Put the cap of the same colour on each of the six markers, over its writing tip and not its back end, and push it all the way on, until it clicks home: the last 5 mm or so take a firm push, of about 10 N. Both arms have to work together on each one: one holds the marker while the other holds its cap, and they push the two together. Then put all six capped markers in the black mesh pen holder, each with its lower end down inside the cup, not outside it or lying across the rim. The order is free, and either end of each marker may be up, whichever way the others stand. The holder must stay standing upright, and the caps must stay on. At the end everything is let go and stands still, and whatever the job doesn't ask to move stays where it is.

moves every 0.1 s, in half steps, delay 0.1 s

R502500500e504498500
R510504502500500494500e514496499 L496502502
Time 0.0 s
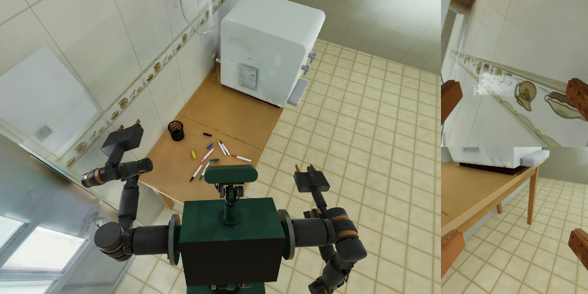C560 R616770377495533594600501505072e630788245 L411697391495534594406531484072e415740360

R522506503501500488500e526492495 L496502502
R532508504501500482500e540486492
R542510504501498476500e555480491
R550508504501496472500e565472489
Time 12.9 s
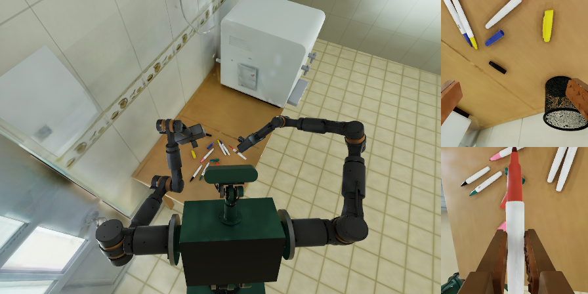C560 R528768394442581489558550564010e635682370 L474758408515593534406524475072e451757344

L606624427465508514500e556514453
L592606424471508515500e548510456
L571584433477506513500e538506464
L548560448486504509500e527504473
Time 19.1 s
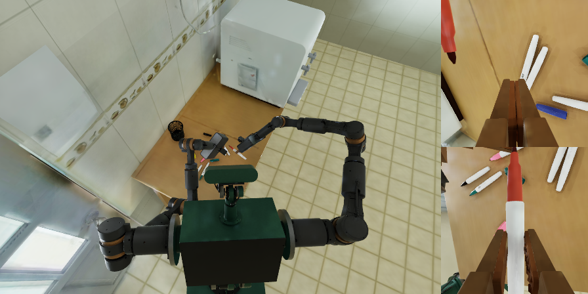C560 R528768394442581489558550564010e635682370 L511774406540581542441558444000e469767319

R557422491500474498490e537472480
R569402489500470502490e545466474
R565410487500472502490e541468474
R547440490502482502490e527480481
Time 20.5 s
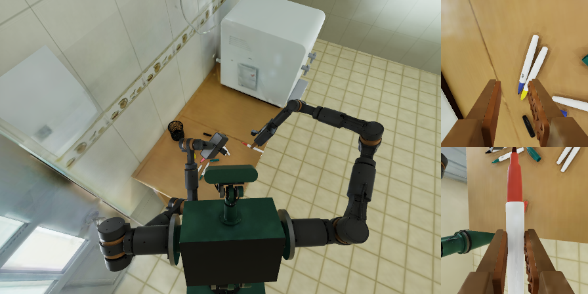C560 R545747390448581474539550577010e645674364 L511774406540581542441558444022e469767319

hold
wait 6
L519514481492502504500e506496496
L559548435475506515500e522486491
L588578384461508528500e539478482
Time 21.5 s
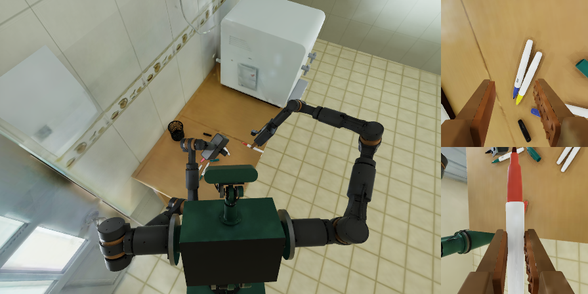C560 R545747390448581474539550577010e645674364 L511776404538583540440555442025e469767319

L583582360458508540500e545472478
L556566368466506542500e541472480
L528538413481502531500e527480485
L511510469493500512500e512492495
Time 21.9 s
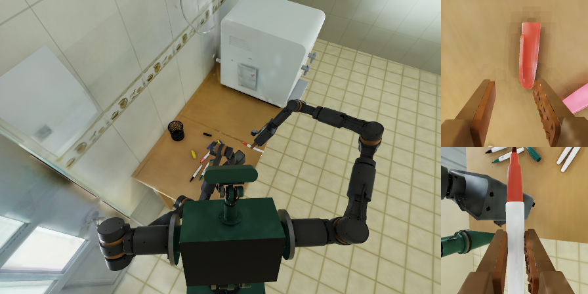C560 R545747390448581474539550577010e645674364 L527792377515598512427519434025e478762315

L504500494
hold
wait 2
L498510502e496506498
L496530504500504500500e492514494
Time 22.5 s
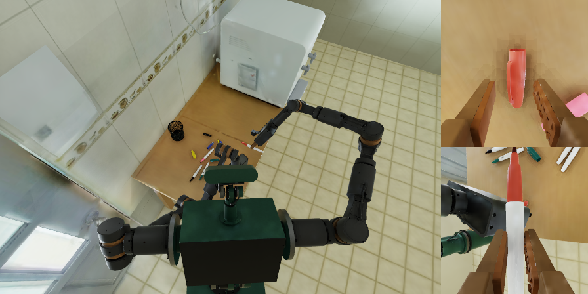C560 R545747390448581474539550577010e645674364 L529794373510599508426513434025e479761314

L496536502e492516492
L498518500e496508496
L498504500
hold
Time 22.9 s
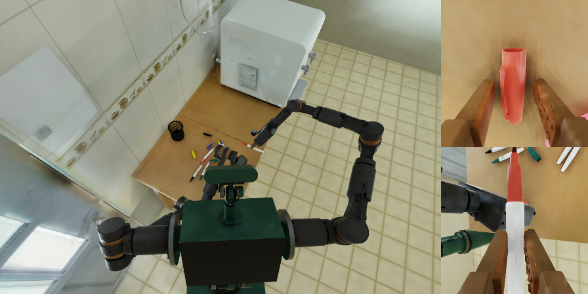C560 R545747390448581474539550577010e645674364 L528799373510599508426513434025e478763313

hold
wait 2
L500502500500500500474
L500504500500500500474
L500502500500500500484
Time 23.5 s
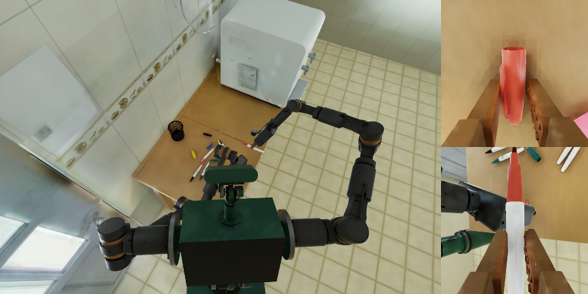C560 R545747390448581474539550577010e645674364 L528799373510599508425513435014e478763314

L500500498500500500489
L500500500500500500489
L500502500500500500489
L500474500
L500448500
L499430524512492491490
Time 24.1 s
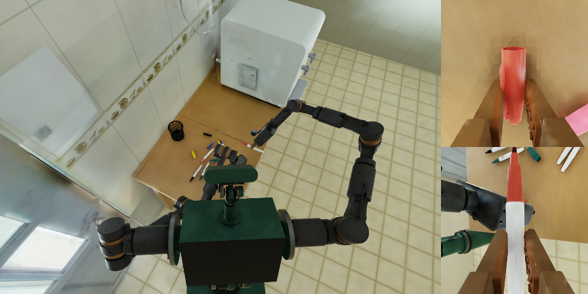C560 R545747390448581474539550577010e645674364 L528796373509599508425512434012e478762314

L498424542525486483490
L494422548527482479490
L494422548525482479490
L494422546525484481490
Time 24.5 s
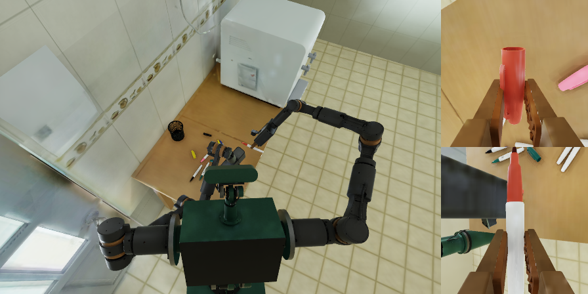C560 R545747390448581474539550577010e645674364 L528781380518596523433529432012e479761315

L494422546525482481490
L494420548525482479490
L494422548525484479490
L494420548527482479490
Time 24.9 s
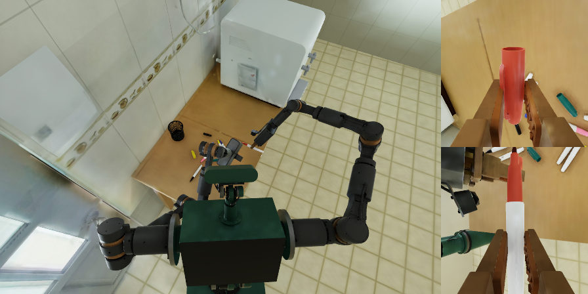C560 R545747390448581474539550577010e645674364 L526762392529584546450554432012e479760315

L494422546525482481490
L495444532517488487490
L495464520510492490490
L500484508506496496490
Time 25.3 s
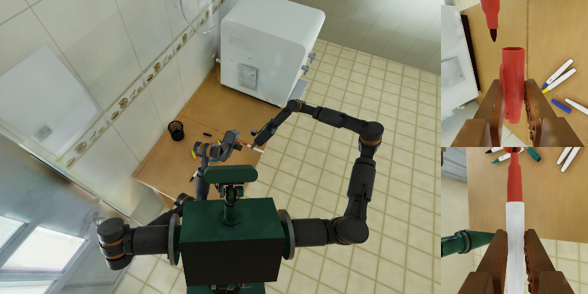C560 R545747390448581474539550577010e645674364 L525748400533571562465570437012e479760317

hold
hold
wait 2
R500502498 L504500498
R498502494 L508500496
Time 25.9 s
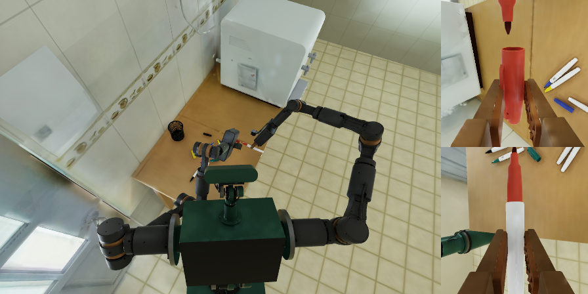C560 R545747390448581474539550577010e645674364 L525747401533570563467571438012e479760317

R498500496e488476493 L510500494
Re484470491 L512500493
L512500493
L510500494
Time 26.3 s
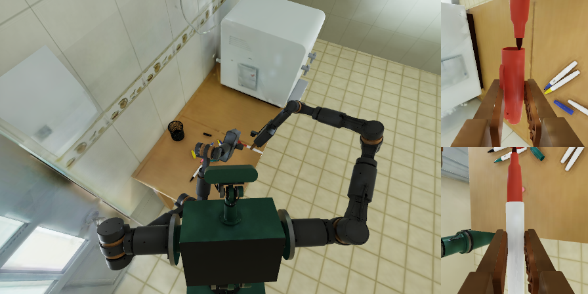C560 R545747388448581473539551577010e643671363 L526747400533570564467571438012e480759316

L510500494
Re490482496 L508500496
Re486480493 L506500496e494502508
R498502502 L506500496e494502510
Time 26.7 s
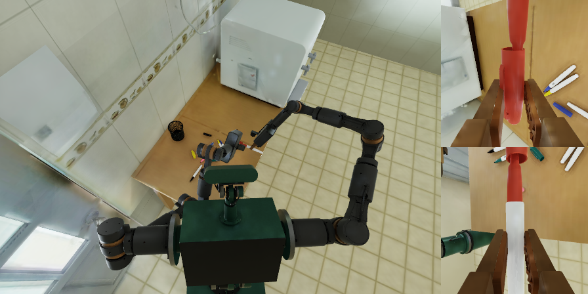C560 R545747389448581474539550577010e642669362 L528747399533570563467571438012e480759315

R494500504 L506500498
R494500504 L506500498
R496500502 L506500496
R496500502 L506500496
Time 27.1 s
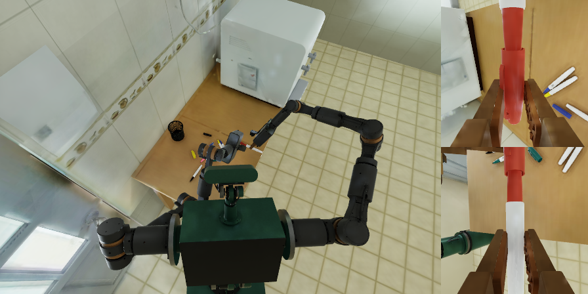C560 R544747390448581474540550577010e641669362 L530747398532570563467571438012e480759316

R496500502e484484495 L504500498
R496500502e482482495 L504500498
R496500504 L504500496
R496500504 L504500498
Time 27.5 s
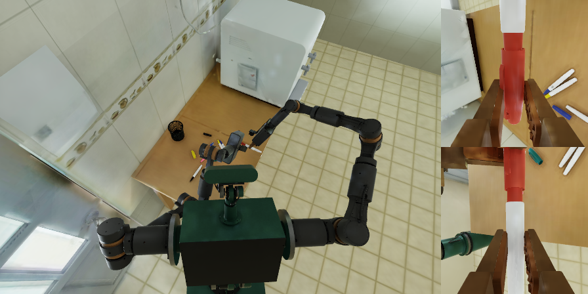C560 R543747390447581474539550577010e639668363 L530747398532570563467571438012e480759316

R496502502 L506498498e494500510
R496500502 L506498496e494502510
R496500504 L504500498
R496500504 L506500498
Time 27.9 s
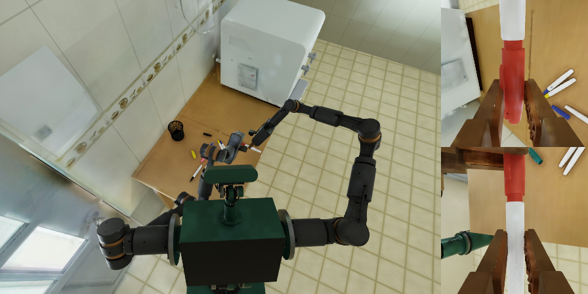C560 R542747390448581474539550577010e639668363 L531747398532570563467571438012e479759316

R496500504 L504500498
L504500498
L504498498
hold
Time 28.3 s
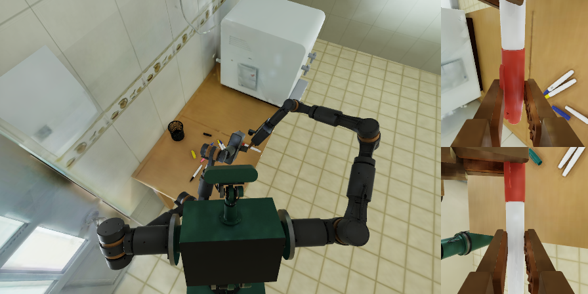C560 R542747391448582474539550577010e638668363 L531747398532570564467571438012e479759316

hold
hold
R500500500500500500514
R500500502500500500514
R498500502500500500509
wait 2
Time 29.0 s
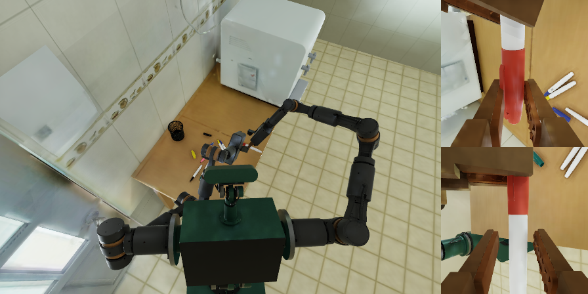C560 R541747390448581473539550577023e637668363 L532747397532570563467571438012e480759316

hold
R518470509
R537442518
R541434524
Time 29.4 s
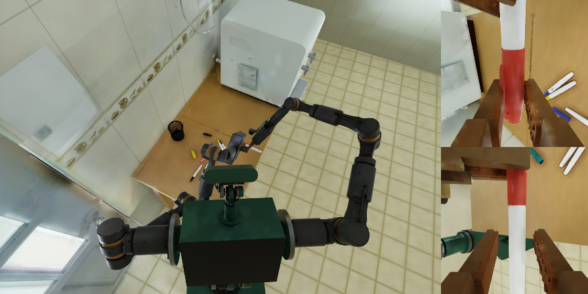C560 R544743391449581473539550577023e638666362 L532747397532570563467571438012e480759316

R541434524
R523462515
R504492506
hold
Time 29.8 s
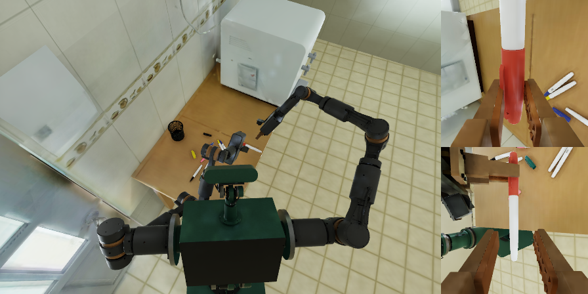C560 R551732396448582474540550577023e641662359 L532747397532570563467571438012e479759316

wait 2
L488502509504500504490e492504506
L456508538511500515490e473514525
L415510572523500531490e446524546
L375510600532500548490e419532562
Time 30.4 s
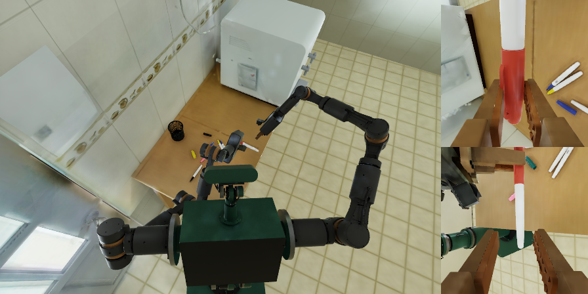C560 R550732396448581474540550577023e641662359 L526748402527569567461572443012e475761320

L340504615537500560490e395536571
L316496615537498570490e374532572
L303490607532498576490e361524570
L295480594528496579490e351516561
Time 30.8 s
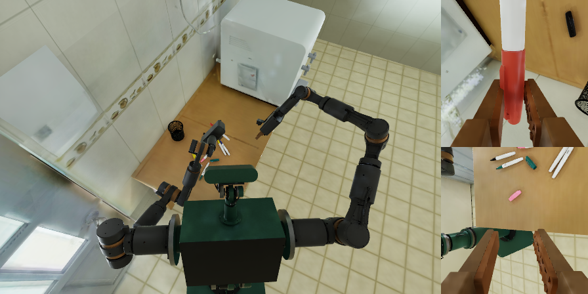C560 R550732396448581474540550577023e641662359 L492748426498554584429558461012e452768334

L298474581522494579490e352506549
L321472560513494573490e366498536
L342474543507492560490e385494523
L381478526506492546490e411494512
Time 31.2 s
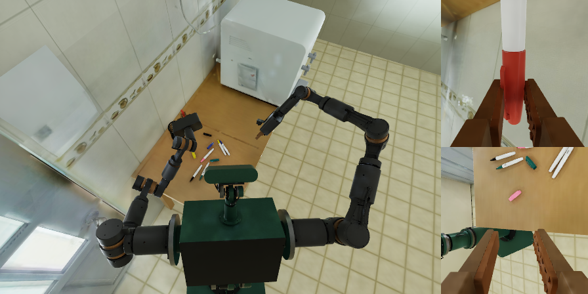C560 R550732396448581474540550577023e641662359 L456744441473534590409521465012e426770344

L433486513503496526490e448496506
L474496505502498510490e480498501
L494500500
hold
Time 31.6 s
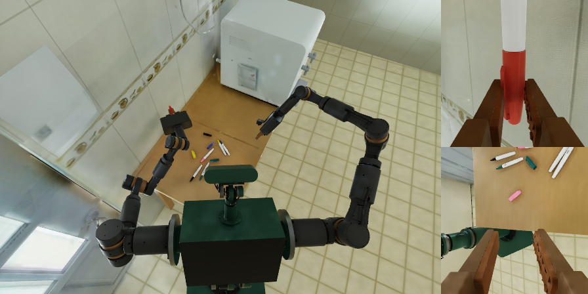C560 R550732396448581474540550577023e641662359 L439741444463524590407501462012e413769345

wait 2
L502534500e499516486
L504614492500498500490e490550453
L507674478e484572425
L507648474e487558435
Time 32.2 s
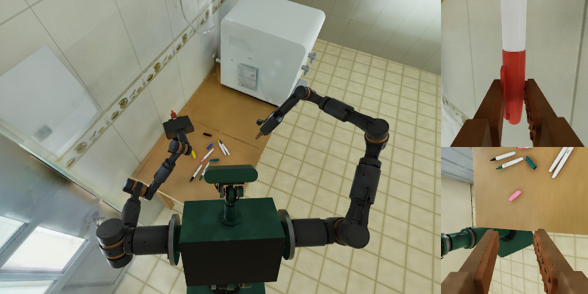C560 R550732396448581474540550577023e641662359 L441755443463522590408502462012e412774340

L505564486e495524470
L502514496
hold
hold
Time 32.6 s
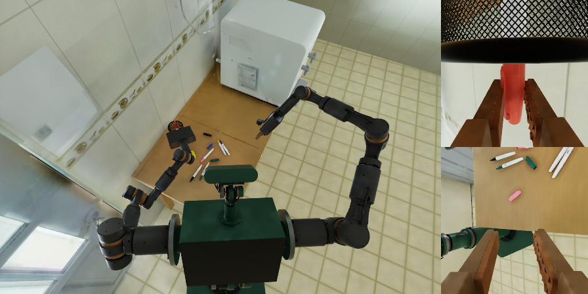C560 R550732396448581474540550577023e641662359 L441770441463524590408500462012e411781333

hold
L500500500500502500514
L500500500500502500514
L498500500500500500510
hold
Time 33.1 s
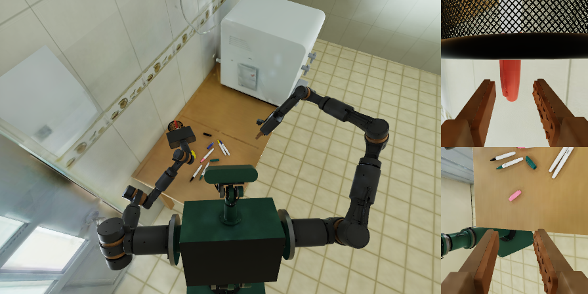C560 R550732396448581474540550577023e641662359 L442769441463524590407500462025e410781332

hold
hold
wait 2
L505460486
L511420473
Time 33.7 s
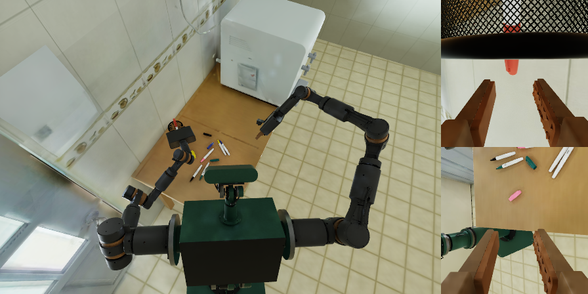C560 R550732396448581474540550577023e641662359 L442769441463524590407500462025e410781332

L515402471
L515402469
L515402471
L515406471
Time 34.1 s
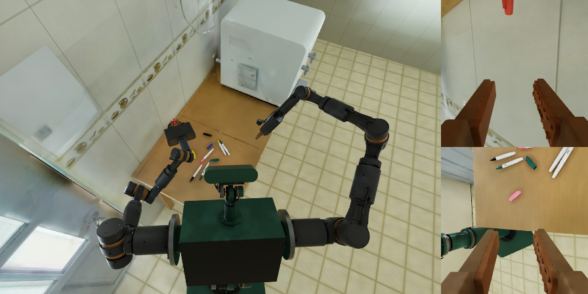C560 R550732396448581474540550577023e641662359 L444749434463524590408500462025e414776338

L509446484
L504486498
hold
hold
